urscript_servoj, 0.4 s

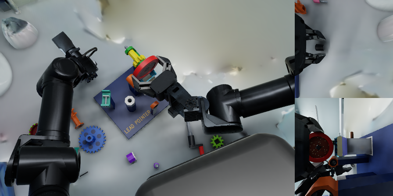R joints -41 -44 98 -105 128 20 52, 439 -52 183, 91 34 -24, -34 94 3, 96. L joints -43 6 -31 -40 76 47 52, 547 144 32, 24 9 -97, 32 -95 -1, 46. Camera 164 42 907, 23 -9 -97, -36 -93 0
servoj([-0.7197, -0.7623, 1.7185, -1.8300, 2.2342, 0.3576, 0.9001]) # right
rq_move(26) # right
servoj([-0.7587, 0.0975, -0.5450, -0.6930, 1.3311, 0.8164, 0.9077]) # left
rq_move(146) # left

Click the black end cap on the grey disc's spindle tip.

servoj([-0.7228, -0.7595, 1.7163, -1.8274, 2.2308, 0.3557, 0.8971]) # right
rq_move(87) # right
servoj([-0.8188, 0.0997, -0.7010, -0.5881, 1.4221, 0.7529, 0.8407]) # left
rq_move(143) # left
